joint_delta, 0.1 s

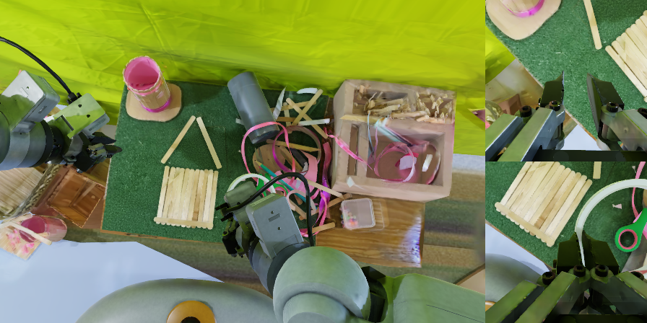R joints 2 30 -61 136 110 -32 51, 322 -59 98, 33 36 -87, 54 -83 -14, 4. L joints -68 -45 124 -118 -113 25 -9, 415 156 108, 22 -26 -94, -69 -72 4, 19. Camera 272 -83 757, 20 2 -98, 10 -100 0

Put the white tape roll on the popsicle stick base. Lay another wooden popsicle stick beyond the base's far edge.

R534622500454609476614496 L454578558472610483559501
